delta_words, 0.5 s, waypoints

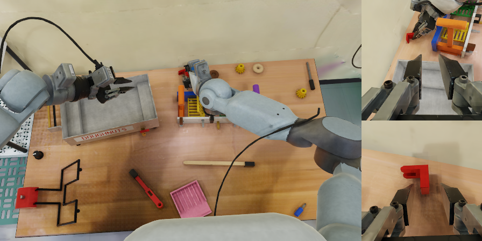R 29 950 587, -25 71 66, 93 0 36, 33. L -154 729 418, 69 60 41, 39 17 -91, 20. Camera 965, 0 92 38, 100 0 0

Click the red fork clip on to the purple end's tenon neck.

R left 2 up 1 tipaway 0 close 33 L right 0 open 1
